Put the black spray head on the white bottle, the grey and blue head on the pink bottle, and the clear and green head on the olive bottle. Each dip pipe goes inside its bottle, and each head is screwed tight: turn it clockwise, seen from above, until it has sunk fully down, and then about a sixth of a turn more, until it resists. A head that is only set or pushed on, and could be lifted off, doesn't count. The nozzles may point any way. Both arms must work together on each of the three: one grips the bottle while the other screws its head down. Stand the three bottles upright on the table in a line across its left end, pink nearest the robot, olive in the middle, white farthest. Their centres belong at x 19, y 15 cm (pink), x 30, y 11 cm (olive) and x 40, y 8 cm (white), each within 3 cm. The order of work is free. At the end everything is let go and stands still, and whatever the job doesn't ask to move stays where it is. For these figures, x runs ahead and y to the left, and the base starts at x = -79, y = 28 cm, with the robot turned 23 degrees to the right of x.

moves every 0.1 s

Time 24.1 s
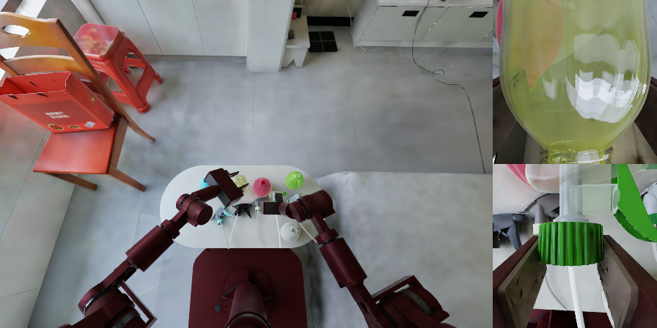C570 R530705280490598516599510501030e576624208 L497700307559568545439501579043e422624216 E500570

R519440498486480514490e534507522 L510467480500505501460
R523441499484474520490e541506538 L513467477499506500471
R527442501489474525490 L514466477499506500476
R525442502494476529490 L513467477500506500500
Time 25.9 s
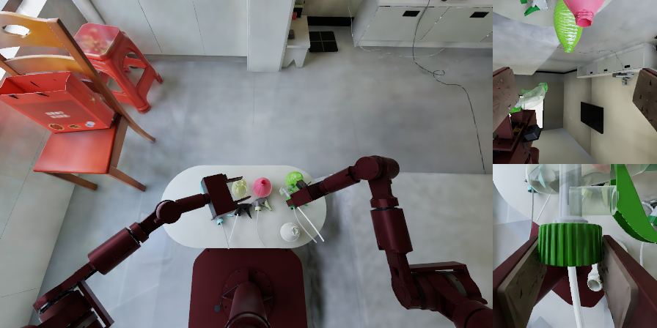C570 R541677279454588487580548536030e593626221 L499684294584542535462500592073e399625216 E500570

L486501502506498486500
L485502501505494484500e525505479
L486507496502489488500e525504473
L485511497500485494500
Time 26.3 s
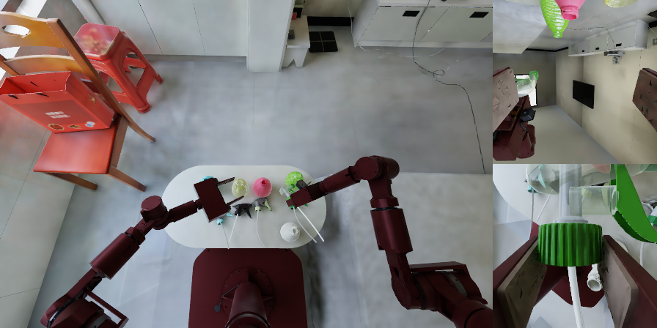C570 R541677279454588487580548536030e593626221 L492686295585525546452500588073e403626210 E500570

L484516496496485502500
L484518496492485508500
L486521497490489514500
L490514496493494511500
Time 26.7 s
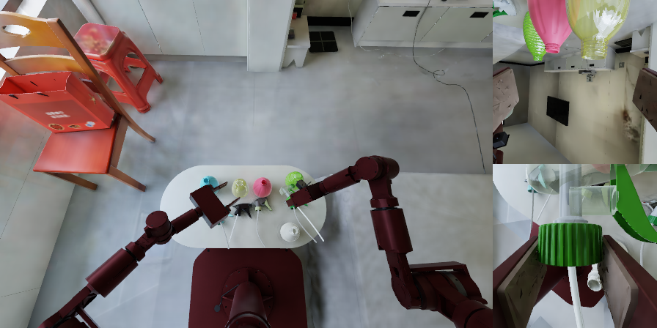C570 R541677279454588487580548536030e593626221 L487694293571541557436504577073e399625205 E500570

L503492508500496506500
L493509499494496510500
L483519494493497510500e465486556
L485532498489496512500e490488551
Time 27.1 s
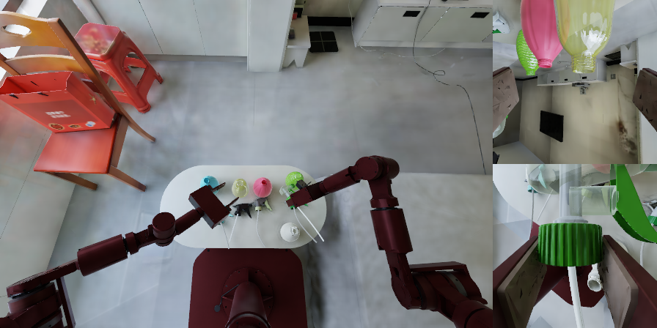C570 R541677279454588487580548536030e593626221 L484698293563552557432501573073e385621225 E500570

L498533508489497513500
L509527517494499507500
L515524518
L512513508
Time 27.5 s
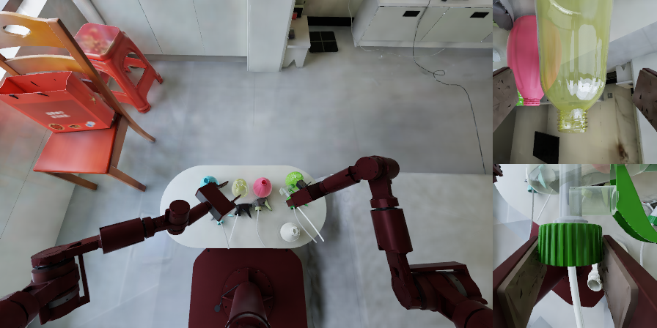C570 R541677279454588487580548536030e593626221 L487709299557562554431500572073e393620237 E500570

L505503501
hold
hold
L501501502
L503502505500499501500
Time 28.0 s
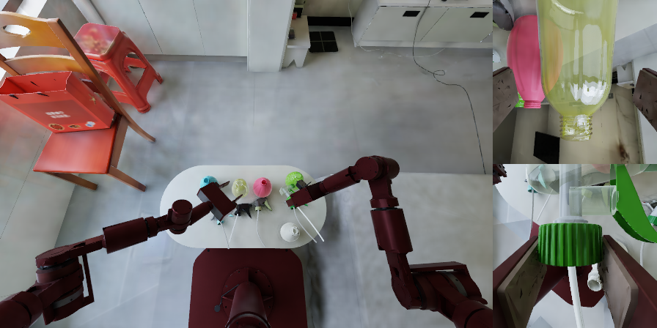C570 R541677279454588487580548536030e593626221 L488710299557562554431500572073e396620237 E500570

L505502506
L506502506
L505503505
L505504505
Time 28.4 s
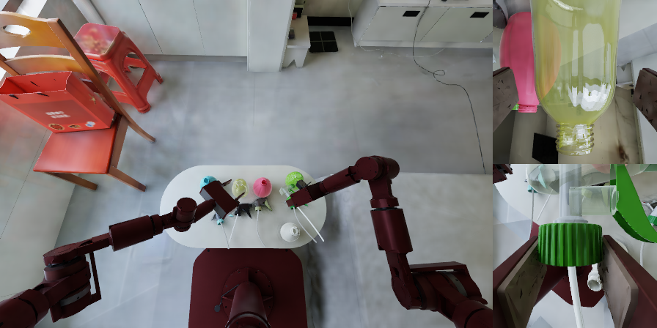C570 R541677279454588487580548536030e593626221 L490711301556562554431500572073e400620238 E500570

L505504504
L505504504
L505505505
L506505504
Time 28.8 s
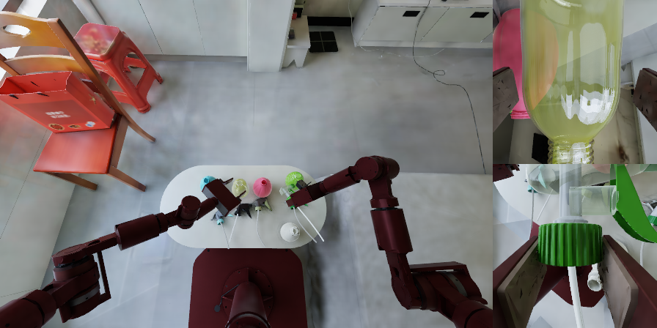C570 R541677279454588487580548536030e593626221 L492713303556562555430500572073e404620238 E500570

L506504503
L505504504
L505504504
L506504504
